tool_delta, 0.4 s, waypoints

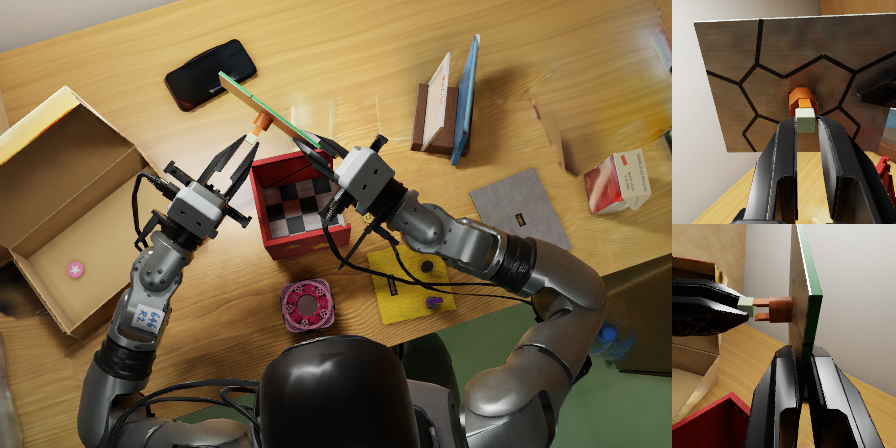R -36 718 237, -81 -5 59, 59 -14 80, 4. L -104 715 229, 58 -13 80, 80 28 -53, 9. Camera 942, 0 98 19, 100 0 0

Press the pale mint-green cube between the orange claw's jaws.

R500500500500500500496 L500500503500500500491
